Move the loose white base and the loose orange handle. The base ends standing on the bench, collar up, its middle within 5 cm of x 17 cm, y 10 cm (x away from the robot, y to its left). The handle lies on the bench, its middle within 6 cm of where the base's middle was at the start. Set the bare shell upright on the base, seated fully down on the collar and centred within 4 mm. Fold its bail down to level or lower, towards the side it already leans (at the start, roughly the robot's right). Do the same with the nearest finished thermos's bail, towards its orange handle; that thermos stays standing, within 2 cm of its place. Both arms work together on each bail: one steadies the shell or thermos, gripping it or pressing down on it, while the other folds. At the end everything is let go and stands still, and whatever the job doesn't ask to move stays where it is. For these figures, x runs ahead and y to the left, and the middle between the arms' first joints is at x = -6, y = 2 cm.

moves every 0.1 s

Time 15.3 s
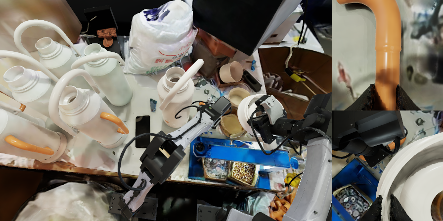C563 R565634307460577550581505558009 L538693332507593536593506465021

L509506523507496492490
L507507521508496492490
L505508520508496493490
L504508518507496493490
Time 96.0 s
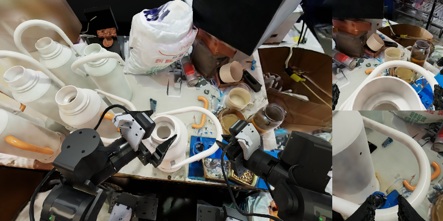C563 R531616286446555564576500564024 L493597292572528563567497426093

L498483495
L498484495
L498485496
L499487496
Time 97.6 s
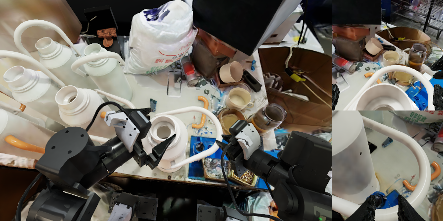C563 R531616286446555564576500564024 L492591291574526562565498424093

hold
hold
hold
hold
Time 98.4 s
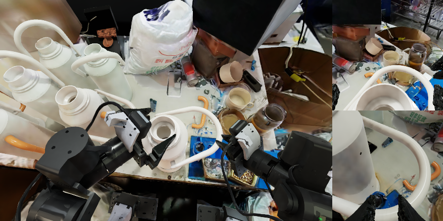C563 R531616286446555564576500564024 L492591291574526562565498424093

hold
hold
hold
hold
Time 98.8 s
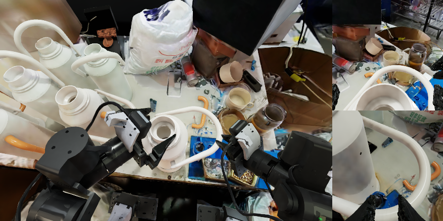C563 R531616286446555564576500564024 L492591291574526562565498424093

done
